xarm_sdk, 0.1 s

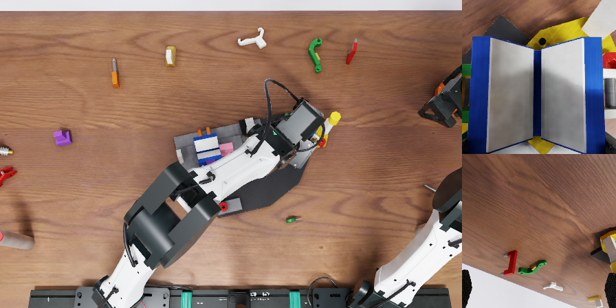R 416 -410 179, 25 26 -93, -72 69 0, 94. L 369 -126 44, 40 -30 -87, -60 -80 0, 64. Camera 41 24 908, 32 0 -95, 0 -100 0
right.set_servo_cartesian([415.9, -410.4, 179.1, 179.8, 21.2, -133.8])
right.set_gripper_position(843)
left.set_servo_cartesian([368.7, -125.7, 44.1, -180.0, -29.9, -37.1])
left.set_gripper_position(573)

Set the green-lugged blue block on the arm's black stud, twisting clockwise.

right.set_servo_cartesian([415.9, -410.2, 178.9, 179.7, 21.2, -133.8])
right.set_gripper_position(850)
left.set_servo_cartesian([371.5, -118.1, 40.2, -179.4, -29.5, -50.2])
left.set_gripper_position(210)
